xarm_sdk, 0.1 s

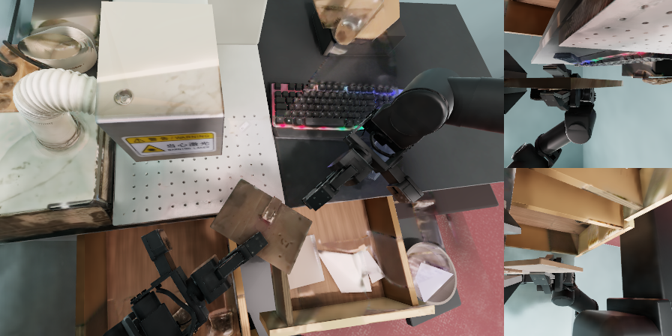R 205 -165 59, -55 79 -27, -15 22 96, 42. L 143 -42 53, 47 -88 6, -3 5 100, 7. Camera 157 28 497, 28 -17 -95, -14 -98 14
right.set_servo_cartesian([204.7, -164.9, 59.3, 105.5, -0.1, -145.6])
right.set_gripper_position(332)
left.set_servo_cartesian([142.9, -42.3, 52.5, 86.7, -0.3, 28.0])
left.set_gripper_position(55)

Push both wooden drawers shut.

right.set_servo_cartesian([191.3, -172.8, 55.7, 108.0, -0.3, -147.5])
right.set_gripper_position(333)
left.set_servo_cartesian([147.0, -35.5, 50.1, 87.7, 0.2, 30.4])
left.set_gripper_position(0)
